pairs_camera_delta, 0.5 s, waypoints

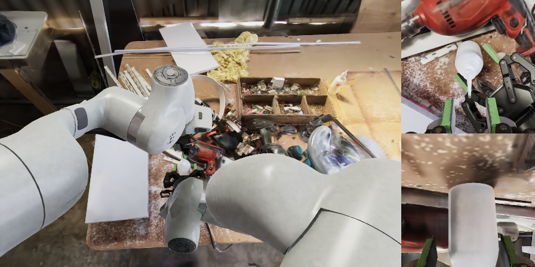R -56 128 871, -3 -41 91, -100 6 -1, 66. L -60 55 755, 0 49 87, 72 61 -34, 34. Camera 886, 0 -48 -88

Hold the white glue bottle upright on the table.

R: position x=-3 y=+1 z=+14 rotation rx=-0.1 ry=-0.9 rz=+1.1 grip=-1 | L: position x=+0 y=+0 z=+0 rotation rx=-0.1 ry=+0.0 rz=+0.0 grip=+1
